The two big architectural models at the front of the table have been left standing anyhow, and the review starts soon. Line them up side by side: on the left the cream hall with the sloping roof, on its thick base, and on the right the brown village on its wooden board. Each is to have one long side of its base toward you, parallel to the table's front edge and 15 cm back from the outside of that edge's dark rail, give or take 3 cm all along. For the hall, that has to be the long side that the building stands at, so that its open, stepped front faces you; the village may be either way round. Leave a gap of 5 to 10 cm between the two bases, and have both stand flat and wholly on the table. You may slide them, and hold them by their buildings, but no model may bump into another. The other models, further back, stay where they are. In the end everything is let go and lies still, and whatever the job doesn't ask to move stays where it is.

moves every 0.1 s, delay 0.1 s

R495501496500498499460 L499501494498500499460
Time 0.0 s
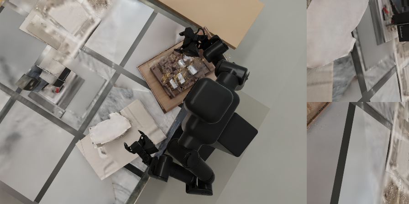C584 R536787381424559528532498595105e629779312 L465786229445557561576505564105e572760167

R490502493500497499460 L497503488497500498460
R487502492500496499460 L496503486496500497460
R488503491500496499460 L496503485496500497460e487488480
R490502493500496499460 L496501488497500498460e489485479
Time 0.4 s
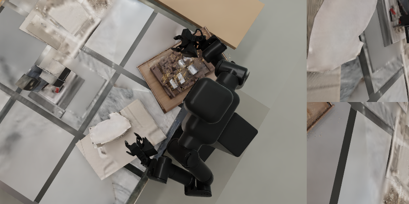C584 R532788378424560524528497596060e629779314 L464787225447561559577505564060e570759164

R489502493500496499460e503497513 L497504485496500498460
R488503492500496499461e503497515 L497505485496500497461
R489503492500496498475 L497505484496500497474
R488503491500496498490 L496503485496500497490e490489486
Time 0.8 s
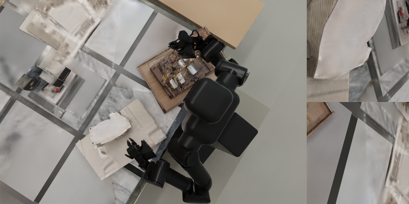C584 R528789375423561520523497597005e630778319 L463788220449565556577505563005e566755158

R487502491500495499500 L496503485496500497500e489487485
R487503491500495499500 L496504483496500497500
R487503491500495499500 L497505483496500497500
R490502493500497499500 L497503488497500498500
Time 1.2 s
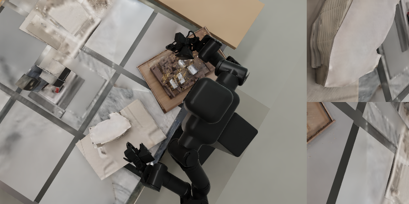C584 R523790371423562515517496599000e628778323 L461789214452570553578505563000e562752154

R490502494500497499500 L497503488497500498500
R489502492500496500500 L497504486496501497500
R488503491500495500500 L497504484496500497500
R487503491500495499500 L497504484496500497500
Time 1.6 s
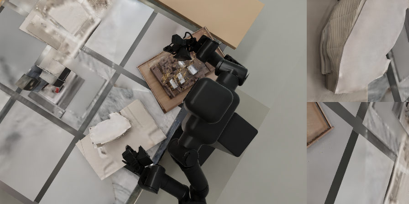C584 R519791368423563511512496599000e627778325 L460791209455574550578505562000e559750151

R487503491500496499500 L497504484496500497500e490488490
R487502491500496500500 L496504484495500497500
R487503491500495499500 L497504484496500497500
R487502492500495499500 L497504485496500497500
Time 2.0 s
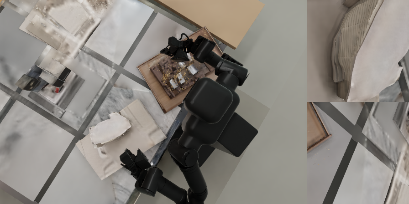C584 R515792365423564507506496600000e624778328 L459792203459579546579506561000e556746148

R492501495 L498502490497500498500
R493502494500497500500 L498502490497500498500
R490503492500496500500 L497504487497500497500
R488503490501496499500 L496504484496500497500
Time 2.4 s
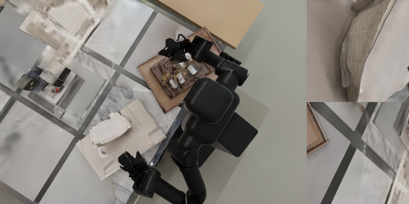C584 R511793362423564503501496600000e622778331 L458793199462582543579505561000e553743146

R488502490501496499500 L496504484496500497500
R488502491500495500500 L496504485496500497500
R488503491500495500500 L496504484496500497500
R488503491500496499500 L496504484496500497500
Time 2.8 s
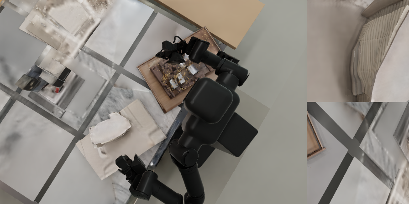C584 R507794358424565499494495600000e620778334 L457794193465585539580505560000e549740144

R488502491500496499500 L496504484496500497500
R488502491501495499500 L496504485496500497500
R488503490501495499500 L495505486496500497500
R488503489500495499500 L495505486496501497500
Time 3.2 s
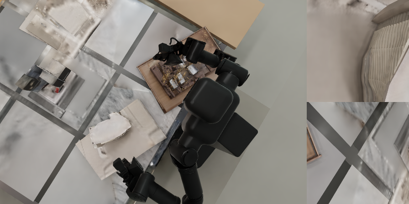C584 R502795354425566494488495599000e616778337 L455796188469589535580505559000e546737142

R489503490500495500500 L495505486497501497500
R489503490501495500500 L494505486497500497500
R489503489501496499500 L494505485496500497500
R488503490501496499500 L494505486496500497500
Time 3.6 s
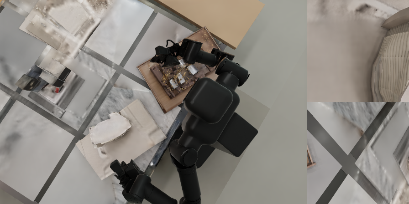C584 R498797350426566490482495598000e613777339 L453798182473591531581504558000e542734140

R489503491500495499500e490496511 L494505486496500497500
R489503490500495499500e491496511 L494506486497500498500
R489502491501496499500 L493506487497500498500
R489502489501496499500 L493507487497500497500
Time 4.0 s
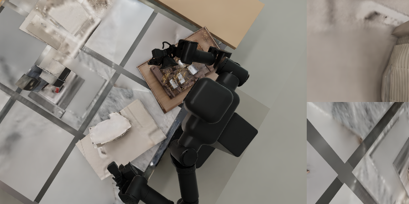C584 R494798346428568485476495597000e609777343 L450800177476593527581504558000e537732139

R490503490501495499500 L493506488497501497500
R490503490501495499500 L494507487496500497500
R489503490501495500500 L493507488496500497500
R489503490500495500500 L493507488497500497500
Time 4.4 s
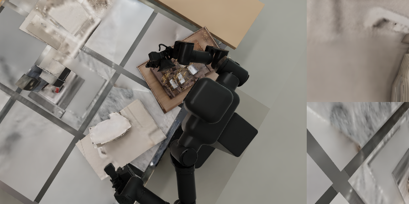C584 R490799341430568481469494595000e605776345 L447802173480595522582504557000e532729139

R490504490500496499500 L494507487497500497500
R493501494 L497504492
R493501493501497500500 L496504492498501498500
R491503492501496500500 L494506490497501498500
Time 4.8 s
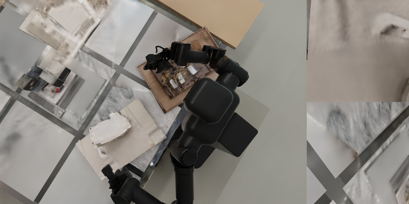C584 R486800338431569478464494593000e602776346 L445804169483597519582503557000e528728139

R490504489500495499500 L493507487497500498500
R490503489500495499500 L493507488497500497500
R489502489501495500500 L493507487497500497500
R489503489501496500500 L493506488497501497500
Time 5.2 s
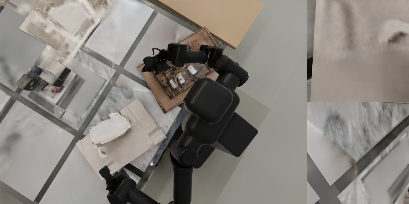C584 R483801334433570474458494591000e598775347 L441806165486598516583503556000e524726139

R489503489500496500500 L494507487496500497500
R489503488500495500500 L493507488496500497500
R490503489501495499500 L494507488497500497500
R490503488501495499500 L494506488497501498500
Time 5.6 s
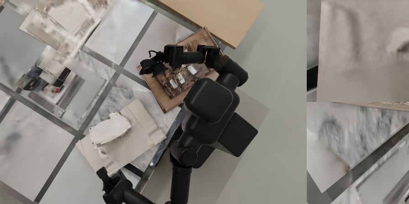C584 R479803329435570470453494588000e594774348 L438808160490599511583502555000e518725140

R490503488501495500500 L494506488497501498500
R491504488500496500500 L494506489497500497500
R491505488500496499500 L494506488497500497500
R490504488501495499500 L494506488497500497500
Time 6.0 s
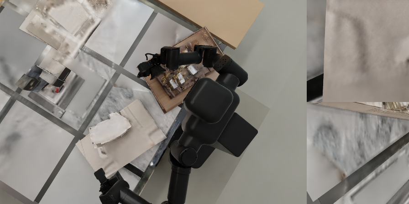C584 R476804325438571467447493585000e590774348 L436810156493599508584502554000e513723141

R490503489501495500500 L494506488497500497500
R491503489501496500500 L494506489497500498500
R492504488501496499500 L496505491
R491504487501495499500 L497504493498500498500
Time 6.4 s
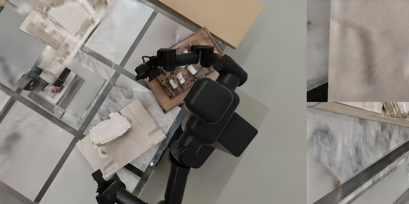C584 R472806320441572464442493581000e585773348 L433812152496600504584501554000e509722142

R491504488501495500500 L496503494
R491505488501495500500 L496503494499501499500
R492505488501495499500 L498504493498500499500
R492504488501496499500 L498503494498500498500
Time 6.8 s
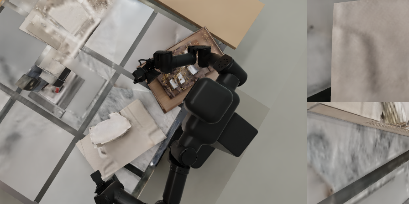C584 R469808315444573461437493577000e581772348 L431813150498600503584501554000e506722143

R491504488501496500500 L498503495
R491505487500495500500 L497503494499500499500
R492505488500495499500 L499502496
R492504489501496499500 L500501498
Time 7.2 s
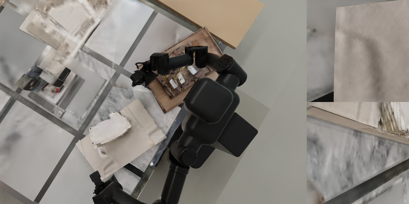C584 R466810310447573458432493573000e576771347 L430814148499600501584500554000e504722144

R491504488501496500500
R491505487501495500500 L500501499
R492505488501495500500
R493504489500496500500
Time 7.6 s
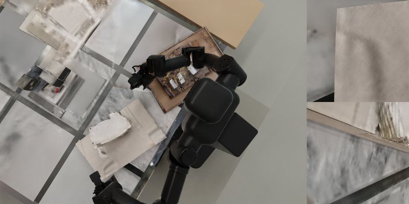C584 R463812306450574455428492568000e572771346 L430814147499600501584500554000e504722144

R493504490500496500500 L500501499499500499500
R494504491501496499500
R494503493501497499500
R494501493500498500500
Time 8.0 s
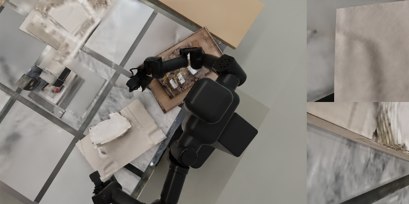C584 R461814302453575453424493564000e568770344 L430814147500600500584500554000e503721145

R495502494500498500500e493494503
R496502494500497500500e493493504
R496502497
R497502497501498500500
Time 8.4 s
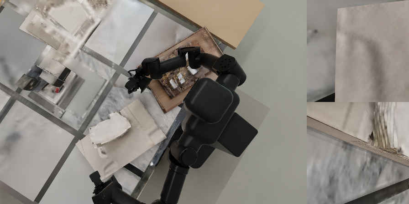C584 R459814299454574451422493562000e565768345 L430815147500600500584500554000e503721145

R497502495
R496501495
R497502496500498500500
R497501496e494494504
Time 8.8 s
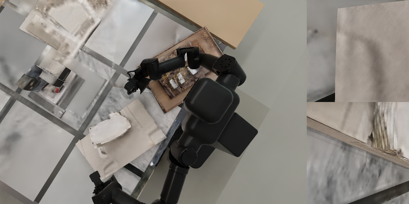C584 R458815297455575451421493560000e564767344 L430815147500600500584500554000e503721145

R497502497500498500500e494493504
R497501498
R497502498
R498501496501499500500
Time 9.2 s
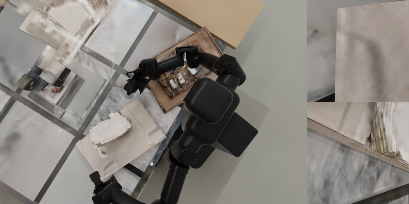C584 R457816296457575450419493559000e562766345 L430815147500600500584500554000e503721145

R497501496
R497501497500498500500
R497501496e494494503
R498501498e495493504
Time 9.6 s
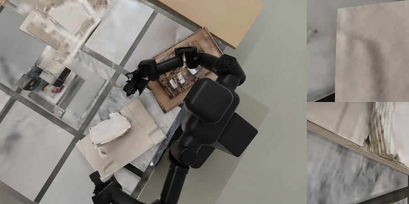C584 R456816294457575449418493557000e560765344 L430815147500600500584500554000e503721145

hold
R499500502
hold
hold
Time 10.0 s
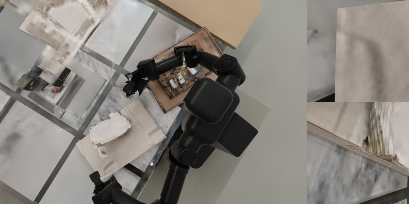C584 R456816294458575449418493557000e559764345 L430815147500600500584500554000e503721145

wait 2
R500505499 L498506500
R499509497 L496511500500501501500
R500512494 L495513500
R501510494 L496510501
R501511495 L495510501
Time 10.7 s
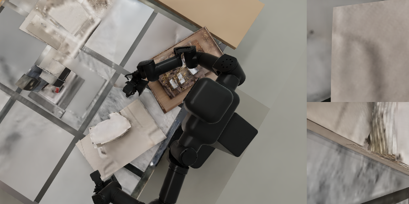C584 R455819293457575449418492557000e559765344 L429819147500600500585500553000e501721146

R500512495 L495512501499500501500
R501513494e497499499 L495514500
R502513494e497498500 L496514501
R501511497 L496511500500500501500
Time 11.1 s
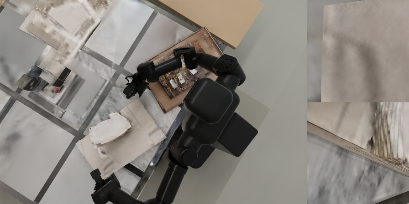C584 R456824291457574449418493557000e559765342 L427824148499600499585501553000e496721148

R502511497 L496511501
R502511494 L495512503
R504512492 L494512504
R507509490 L495508505
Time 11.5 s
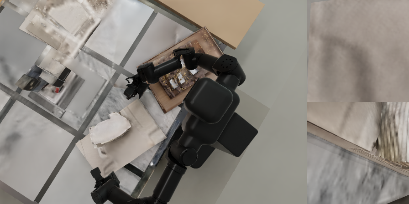C584 R456828290457575449418492557000e558766342 L426829149498600500585502553000e492720151

R509506488 L495505506499500501500
R511503487 L493503506499501501500
R513502488500499500500e504500504 L493501504499502501500
R510501491e502498505 L495500501
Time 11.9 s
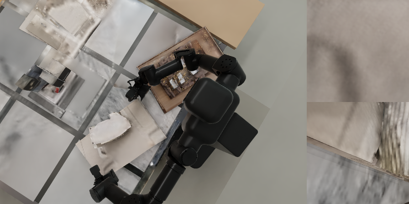C584 R459830286457575449418492557000e560767341 L423831151497600499585503553000e487719154

R511501492501498499500 L494500502500502501500
R513501489 L492500502500503502500
R515501487 L491499501499503503500
R513502487 L493499501499502502500
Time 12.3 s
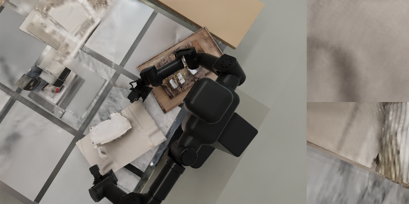C584 R462829284457575450418491557000e561767343 L421831151496600497586505551000e486719156

R514502487500498498500 L492500502500503502500
R515502487 L491500502500503502500
R516501486 L491499501499503502500
R517502485499498499500 L490499502499503502500
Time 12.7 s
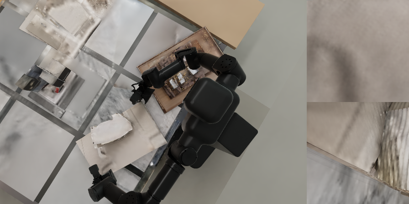C584 R466829281458576450417491556000e563768343 L419831151493600496588508548000e485719157

R517502485500498498500 L490500502499504503500
R515502487 L491500502499503502500
R514501486 L491500502499503502500
R515501486499498499500 L489499503500504502500
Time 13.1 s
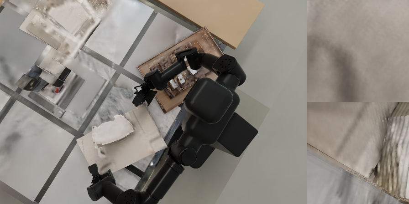C584 R471830278460577450417492555000e565769343 L415831150490599494589511544000e483719158

R516501485e502500501 L490499504500504502500
R515501485500498498500e501500501 L489499503499503503500
R515500486 L489500504499503503500
R513499486 L489500504499504502500
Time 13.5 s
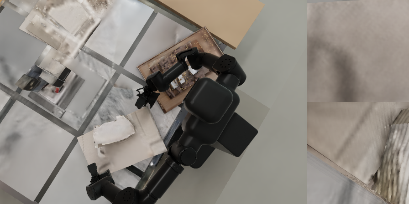C584 R476830274461578450416493554000e566769343 L411831151487599493591515540000e482718160

R514500485500498499500 L489499504499504502500
R512501488 L493499503500502502500
R511499487 L492500504500503502500
R512499486499498499500 L489500505499504502500
